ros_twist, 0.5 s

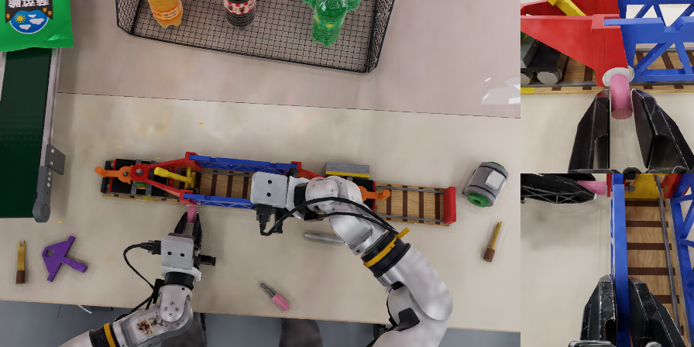R 298 -16 60, 4 69 -72, 100 -6 0, 8. L 272 100 31, 95 -5 -30, -6 -100 -1, 15. Camera 139 -29 850, 26 1 -97, 3 -100 0

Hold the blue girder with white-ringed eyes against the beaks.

right_twist: {linear: {x: 0.000, y: 0.000, z: 0.000}, angular: {x: 0.00, y: 0.00, z: 0.00}}
right_gripper: {position: 0.000}
left_twist: {linear: {x: -0.001, y: -0.001, z: 0.003}, angular: {x: -0.01, y: -0.01, z: 0.00}}
left_gripper: {position: 0.025}
